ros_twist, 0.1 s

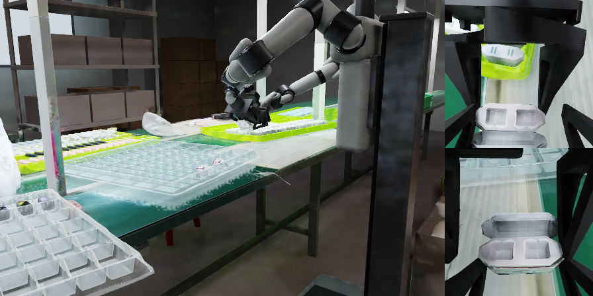R 418 9 73, 0 88 -48, 100 0 0, 63. L 408 21 98, -2 -70 -71, -100 -1 4, 75. Camera -451 1287 304, 60 -77 -20, -79 -61 -1

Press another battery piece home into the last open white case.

right_twist: {linear: {x: 0.004, y: -0.006, z: -0.002}, angular: {x: 0.00, y: 0.00, z: 0.00}}
right_gripper: {position: 0.022}
left_twist: {linear: {x: -0.003, y: -0.007, z: 0.027}, angular: {x: -0.06, y: 0.02, z: -0.02}}
left_gripper: {position: 0.090}
